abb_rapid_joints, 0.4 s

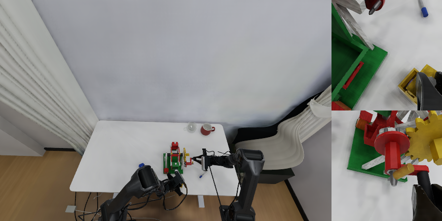R joints -7 126 -42 -81 -55 -25, 333 -164 134, 30 77 -56, 86 2 50, 12. L joints -62 129 -40 -9 -39 4, 195 -55 85, 37 -59 -71, -85 -53 0, 10. Camera -63 62 1103, 66 -1 -75, 1 -100 2
T_ROB_R: MoveAbsJ [-7.2,125.9,-42.3,-81.2,-54.7,-24.6], vmax, fine, tool0;
T_ROB_R: g_MoveTo 12.2;
T_ROB_L: MoveAbsJ [-61.7,128.8,-40.3,-8.6,-38.8,3.7], vmax, fine, tool0;
T_ROB_L: g_MoveTo 10.3;

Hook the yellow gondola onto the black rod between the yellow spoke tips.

T_ROB_R: g_MoveTo 0.0;
T_ROB_L: MoveAbsJ [-62.1,121.2,-38.6,-10.9,-33.1,5.7], vmax, fine, tool0;
T_ROB_L: g_MoveTo 0.0;
